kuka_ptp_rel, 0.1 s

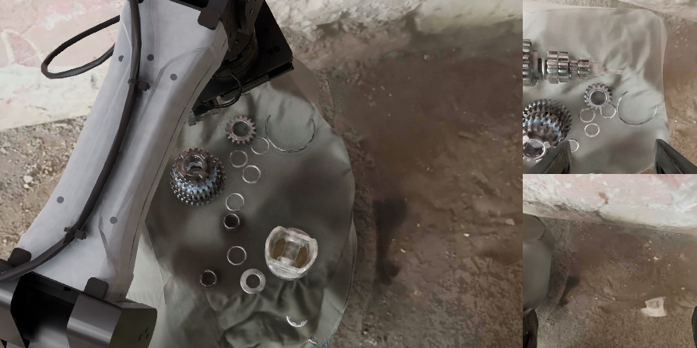R joints -12 77 98 -83 -6 -11, 280 -353 304, 49 0 -87, 1 -100 1, 98. L joints -40 142 149 -88 0 -47, 383 -13 128, 12 -11 -99, 11 -99 12, 52. Camera 92 60 764, 29 -10 -95, -33 -95 0

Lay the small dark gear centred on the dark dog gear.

R: GRIP(98.2)
L: PTP_REL {A1 0.00, A2 -1.84, A3 -8.09, A4 4.91, A5 -0.06, A6 0.27}
L: GRIP(51.5)
